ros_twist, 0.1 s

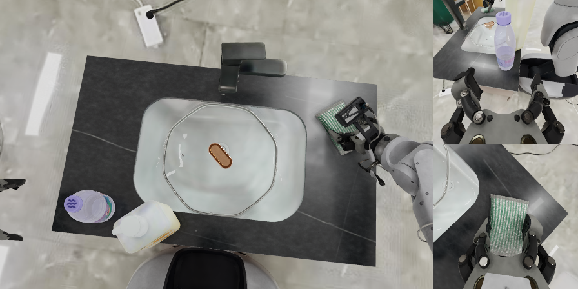R 515 -301 20, 54 46 -70, 71 -70 9, 70. L 210 407 143, 17 -92 -34, -98 -17 -1, 106. Camera 231 -4 900, 21 2 -98, 11 -99 0

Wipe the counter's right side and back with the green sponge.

right_twist: {linear: {x: 0.143, y: 0.004, z: -0.001}, angular: {x: 0.02, y: 0.00, z: -0.02}}
right_gripper: {position: 0.059}
left_twist: {linear: {x: 0.000, y: 0.000, z: 0.000}, angular: {x: 0.00, y: 0.00, z: 0.00}}
left_gripper: {position: 0.107}
